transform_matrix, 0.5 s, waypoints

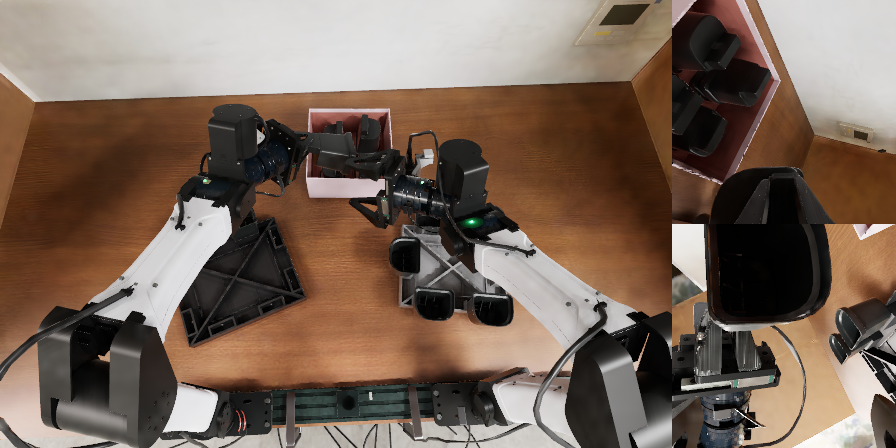R 367 -16 229, 39 88 -28, -44 -9 -89, 79. L 460 63 229, 67 -57 -48, 38 -29 88, 11. Camera 66 22 794, 37 -1 -93, -4 -100 -1
right matrix: 0.807 -0.445 0.388 0.367 -0.471 -0.091 0.877 -0.016 -0.355 -0.891 -0.283 0.229; gripper: 0.079
left matrix: 0.642 0.378 0.667 0.460 0.766 -0.295 -0.571 0.063 -0.019 0.877 -0.479 0.229; gripper: 0.011

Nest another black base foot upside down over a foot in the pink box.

right matrix: 0.611 -0.437 0.661 0.381 -0.784 -0.449 0.428 -0.061 0.110 -0.779 -0.617 0.241; gripper: 0.052
left matrix: 0.665 0.065 0.744 0.564 0.290 -0.940 -0.177 0.007 0.688 0.334 -0.644 0.227; gripper: 0.000
